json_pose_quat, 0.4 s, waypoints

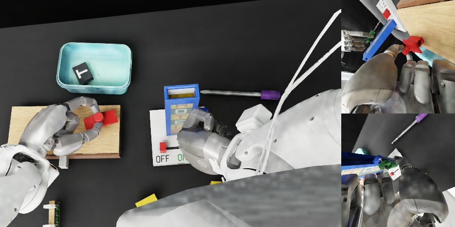R 390 -49 147, 75 -18 -64, -15 -98 10, 29, tips -46 -77 197, -44 -115 198, -24 -79 96, -4 -83 91, 16 -88 80. L 458 167 87, 15 -81 -57, 98 18 0, 18, tips -42 81 194, -42 107 195, -25 76 99, -5 79 94, 14 82 84. Camera 191 54 871, 31 -5 -95, -17 -99 0
{"right": {"position": [0.390, -0.049, 0.147], "rotation": [0.077, 0.904, -0.045, 0.418], "gripper": 0.029, "thumb": [-0.046, -0.077, 0.197], "index": [-0.044, -0.115, 0.198], "middle": [-0.024, -0.079, 0.096], "ring": [-0.004, -0.083, 0.091], "little": [0.016, -0.088, 0.080]}, "left": {"position": [0.458, 0.167, 0.087], "rotation": [0.354, 0.568, 0.682, -0.297], "gripper": 0.018, "thumb": [-0.042, 0.081, 0.194], "index": [-0.042, 0.107, 0.195], "middle": [-0.025, 0.076, 0.099], "ring": [-0.005, 0.079, 0.094], "little": [0.014, 0.082, 0.084]}}

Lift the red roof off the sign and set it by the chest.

{"right": {"gripper": 0.021, "thumb": [-0.044, -0.081, 0.196], "index": [-0.043, -0.111, 0.197]}, "left": {"position": [0.457, 0.168, 0.085], "rotation": [0.353, 0.567, 0.682, -0.297], "gripper": 0.023, "thumb": [-0.043, 0.079, 0.195]}}
